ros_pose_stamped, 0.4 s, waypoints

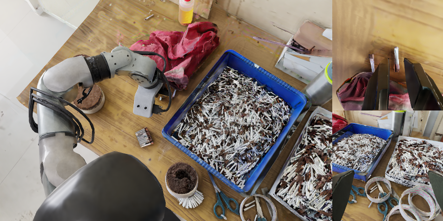R 176 -261 218, 85 45 -26, 46 -89 -1, 82. L 306 206 18, 18 -8 -98, -44 89 -15, 17. Camera 102 -44 756, 23 26 -94, 71 -70 -2
right_pose: {position: {x: 0.1760, y: -0.2612, z: 0.2176}, orientation: {x: -0.772, y: -0.188, z: -0.589, w: 0.148}}
right_gripper: {position: 0.0818}
left_pose: {position: {x: 0.3062, y: 0.2059, z: 0.0183}, orientation: {x: -0.231, y: 0.968, z: -0.060, w: 0.079}}
left_gripper: {position: 0.0172}

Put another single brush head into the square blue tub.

right_pose: {position: {x: 0.1760, y: -0.2612, z: 0.2177}, orientation: {x: -0.772, y: -0.189, z: -0.589, w: 0.147}}
left_pose: {position: {x: 0.3092, y: 0.2081, z: 0.0105}, orientation: {x: -0.234, y: 0.967, z: -0.056, w: 0.085}}
left_gripper: {position: 0.0000}
